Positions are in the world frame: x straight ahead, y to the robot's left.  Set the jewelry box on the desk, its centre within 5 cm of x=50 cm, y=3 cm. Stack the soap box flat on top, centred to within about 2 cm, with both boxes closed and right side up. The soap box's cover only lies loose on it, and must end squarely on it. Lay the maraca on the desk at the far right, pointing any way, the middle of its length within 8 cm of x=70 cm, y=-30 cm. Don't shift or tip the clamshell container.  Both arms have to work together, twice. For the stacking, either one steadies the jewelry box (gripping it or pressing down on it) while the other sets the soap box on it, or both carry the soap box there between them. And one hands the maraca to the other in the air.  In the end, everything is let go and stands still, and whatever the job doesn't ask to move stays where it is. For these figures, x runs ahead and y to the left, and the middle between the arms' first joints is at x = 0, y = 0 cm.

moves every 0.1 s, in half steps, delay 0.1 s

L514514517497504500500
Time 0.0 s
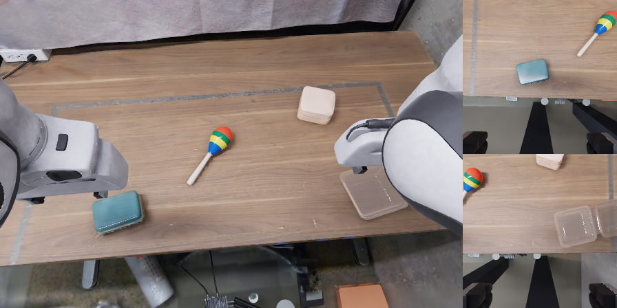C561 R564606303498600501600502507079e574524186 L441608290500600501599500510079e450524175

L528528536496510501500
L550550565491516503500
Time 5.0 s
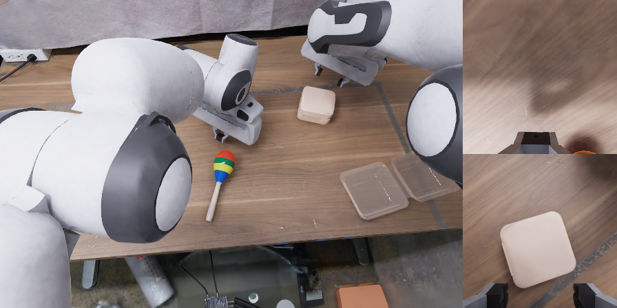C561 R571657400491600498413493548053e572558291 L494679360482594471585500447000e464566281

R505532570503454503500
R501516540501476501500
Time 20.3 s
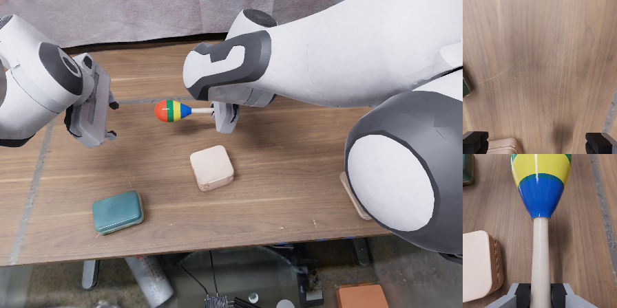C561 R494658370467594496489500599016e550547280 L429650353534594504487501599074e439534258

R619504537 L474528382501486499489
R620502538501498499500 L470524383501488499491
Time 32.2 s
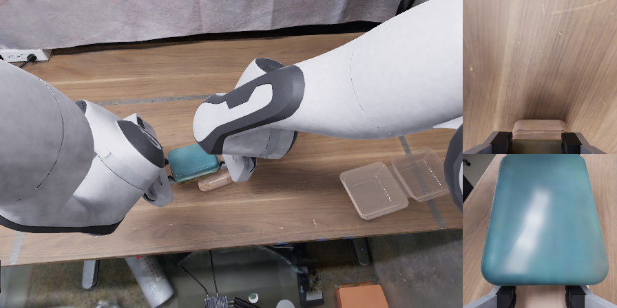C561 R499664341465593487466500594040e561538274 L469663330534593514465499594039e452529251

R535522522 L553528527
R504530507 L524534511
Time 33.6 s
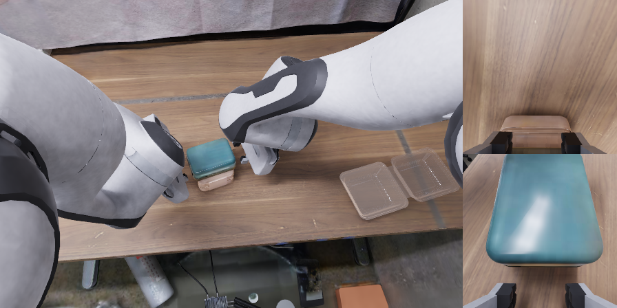C561 R507669346465593487465500594040e564541278 L471670332535593513465500594039e452533257

hold
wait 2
R511472503500500500538 L489472494500500500539
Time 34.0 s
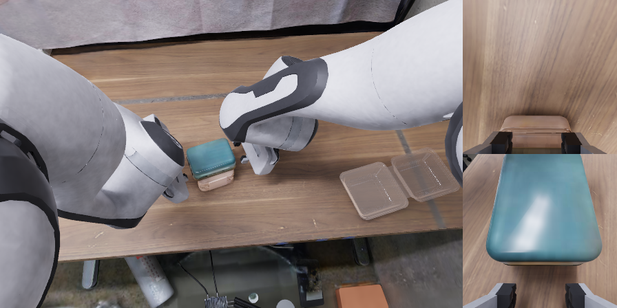C561 R507669346465593487465500594040e564541278 L471669332535593513465500594039e452533257

R522446506499500501538 L478446491500500500539
R538408511499500501524 L462408483499500499525
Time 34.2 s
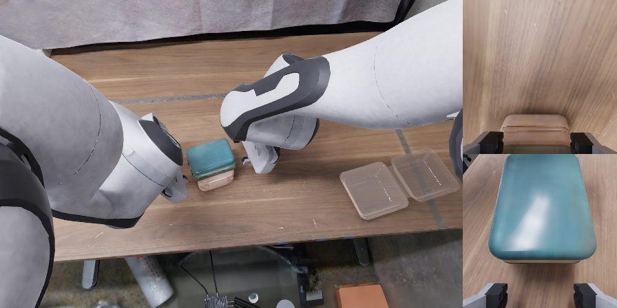C561 R510664347465593487465500594075e566538275 L469664332535593514465499594074e452530252

R545394513 L455394479
R538408511 L460408480
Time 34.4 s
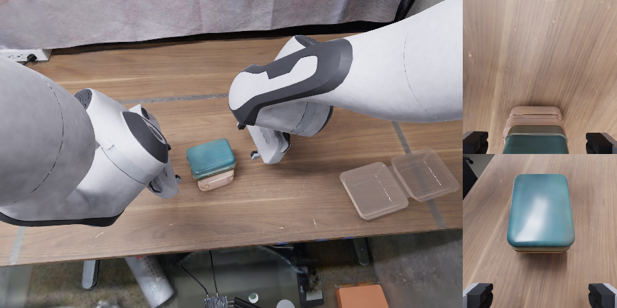C561 R513656348465593487465500594079e567535271 L466656331535593514465500594078e450526246

R528430507 L469430485
R511472503 L486472494
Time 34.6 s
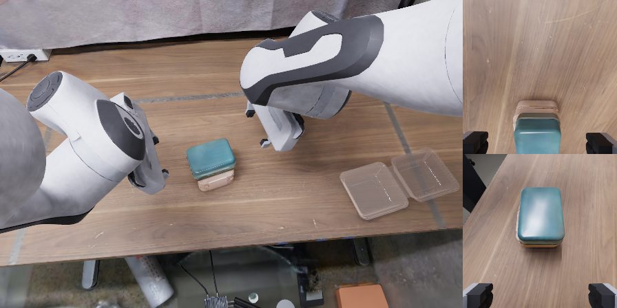C561 R518645349465593487465500594079e568530265 L461645329536592513465500594078e449522236

R503494500 L496494498
R497504500 L501506499
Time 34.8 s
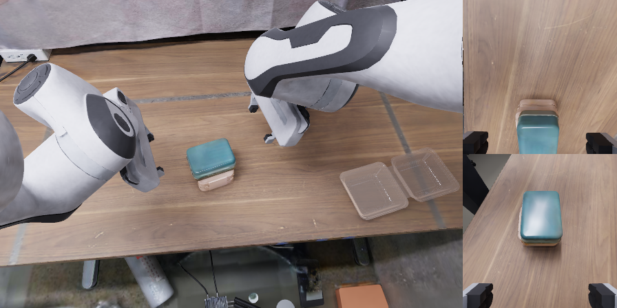C561 R518644349465593487465500594079e568529264 L460644328536593513465500594078e448521234

hold
hold
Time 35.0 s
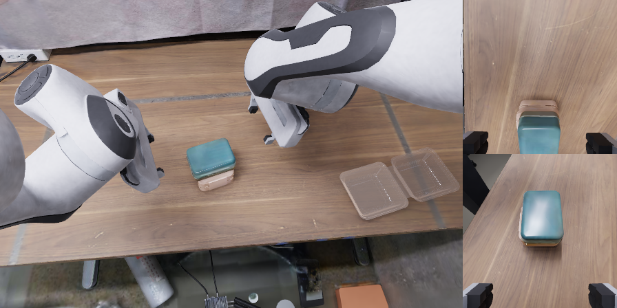C561 R518644349465593487465500594079e568529264 L461644328536593513465500594078e448521234

hold
hold
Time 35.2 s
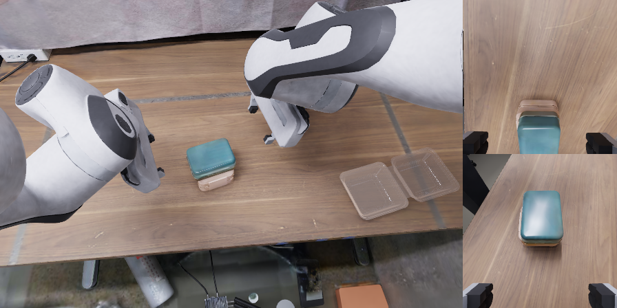C561 R518644349465593487465500594079e568529264 L461644328535593513465500594078e448521234

hold
hold
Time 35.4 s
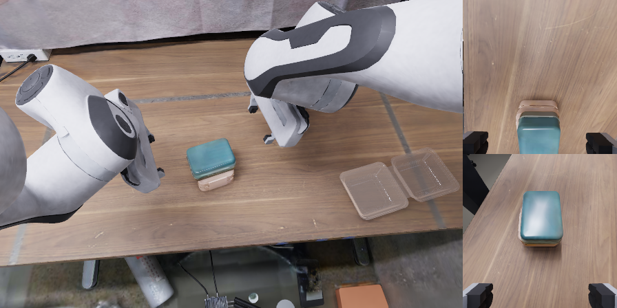C561 R518644350465593487465500594079e568529264 L461644328535593513465500594078e448521234

hold
hold
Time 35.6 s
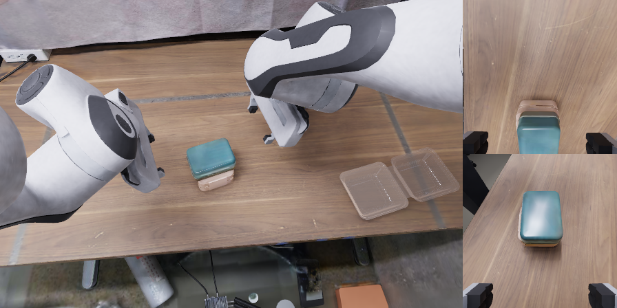C561 R518644350465593487465500594079e568529264 L461644328535593513465500594078e448521234

hold
hold
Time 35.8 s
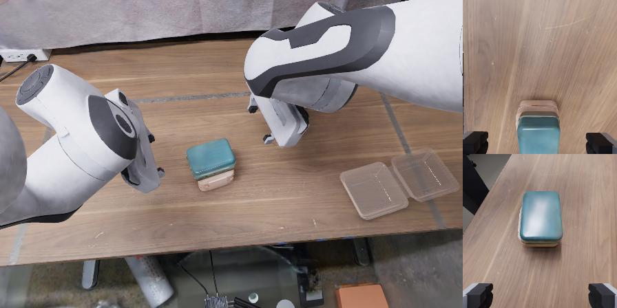C561 R518644350465593487465500594079e568529264 L461644328535593513465500594078e448521234

hold
hold
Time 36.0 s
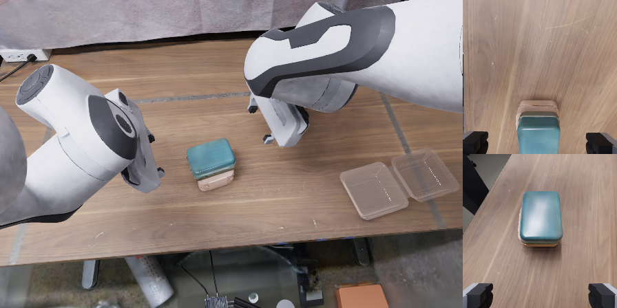C561 R518644350465593487465500594079e568529264 L461644328535593513465500594078e448521234

hold
hold
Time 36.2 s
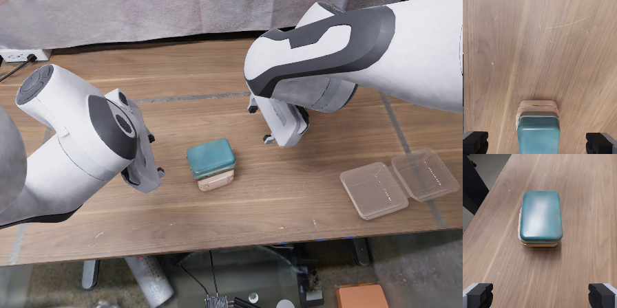C561 R518644350465593487465500594079e568529264 L461644328535593513465500594078e448521234

done
